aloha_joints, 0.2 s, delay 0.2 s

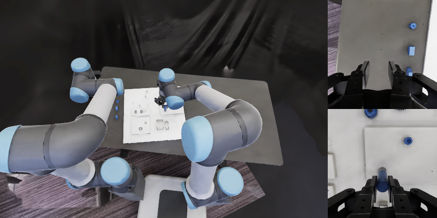R joints -158 -75 115 -130 -90 12, 424 61 84, -1 0 -100, 17 -99 0, 15. L joints -171 -91 123 -122 -90 -1, 399 447 143, 0 0 -100, 17 -99 0, 28. Camera -151 37 1080, 48 3 -87, 8 -100 1
[-2.982, -1.589, 2.152, -2.136, -1.570, -0.014, 0.33, -2.762, -1.310, 2.008, -2.262, -1.571, 0.204, 0.18]

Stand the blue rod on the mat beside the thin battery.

[-2.982, -1.589, 2.152, -2.136, -1.570, -0.014, 0.33, -2.789, -1.324, 2.021, -2.265, -1.571, 0.178, 0.00]
